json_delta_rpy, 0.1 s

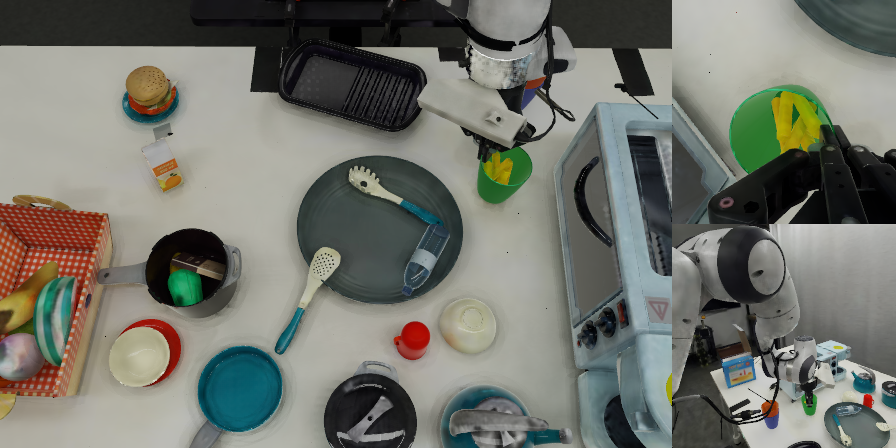R 532 204 80, 12 11 -99, -61 -77 -16, 4. Camera 1029 -25 826, -45 0 -89, 0 100 0

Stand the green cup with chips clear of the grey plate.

{"arm": {"position": {"x": -3.1, "y": -1.5, "z": -1.8}, "rotation": {"roll": -0.1, "pitch": 0.5, "yaw": -0.1}, "grip": 0.03}}
